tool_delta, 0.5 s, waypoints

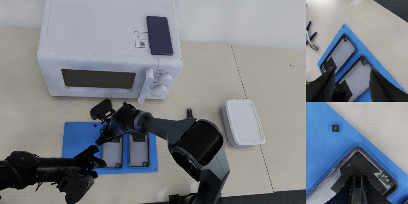R 30 846 277, -11 99 11, 72 0 69, 7. L -9 738 126, 73 67 14, -49 66 -57, 41. Camera 867, 19 88 43, 98 -21 0

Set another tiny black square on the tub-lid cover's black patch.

R500500497500499500513 L500500500500500500502
